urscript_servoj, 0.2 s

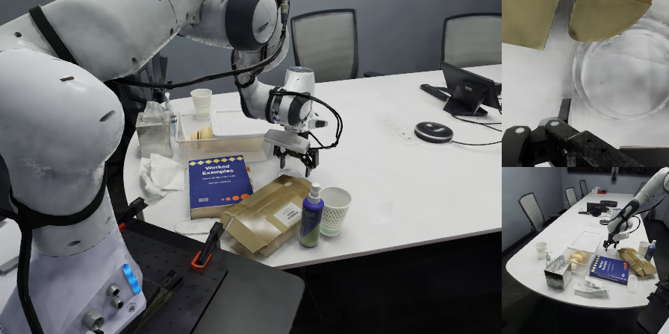R joints -13 67 1 -80 -6 149 2, 676 -140 15, 0 -2 -100, 19 98 -2, 88. Camera -231 -366 674, 76 32 -57, 39 -92 0
servoj([-0.2224, 1.1726, 0.0144, -1.3969, -0.0961, 2.5972, 0.0409])
rq_move(1)

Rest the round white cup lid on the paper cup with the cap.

servoj([-0.2326, 1.2040, 0.0262, -1.3672, -0.0844, 2.5947, 0.0389])
rq_move(0)
